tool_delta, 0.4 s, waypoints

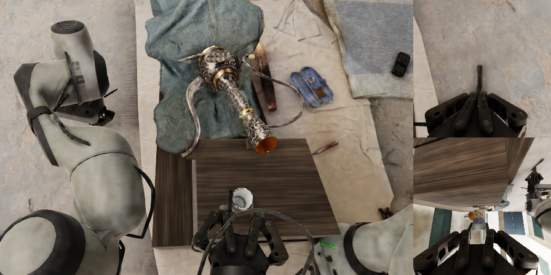R 100 477 83, 16 35 92, -99 2 16, 35. L -262 866 370, -5 97 -25, -98 0 19, 0. Camera 885, 8 92 37, 100 -9 0

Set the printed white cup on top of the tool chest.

R501512504498499502499 L500500500500500500499
